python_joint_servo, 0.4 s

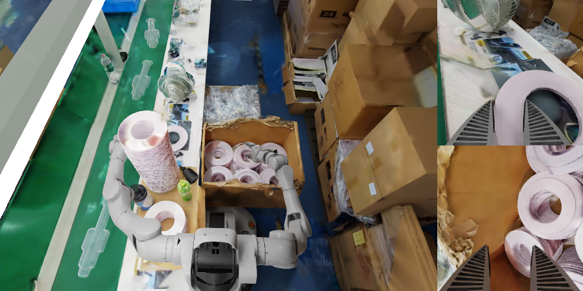R joints -55 -32 -14 -88 136 -11 -53, 669 -178 -23, 61 40 -69, -69 -16 -71, 70. L joints 18 50 48 -47 -46 29 -43, 744 365 28, 63 -43 -64, -44 -88 16, 52. Camera -122 -3 1321, 52 0 -86, 2 -100 1
right.servo_j([-0.952, -0.553, -0.240, -1.543, 2.367, -0.189, -0.924])
right.gripper.move(0.070)
left.servo_j([0.312, 0.866, 0.841, -0.828, -0.807, 0.506, -0.751])
left.gripper.move(0.052)

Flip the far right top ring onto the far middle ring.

right.servo_j([-0.915, -0.665, -0.364, -1.494, 2.188, -0.115, -0.929])
right.gripper.move(0.072)
left.servo_j([0.312, 0.865, 0.847, -0.827, -0.800, 0.498, -0.758])
left.gripper.move(0.066)
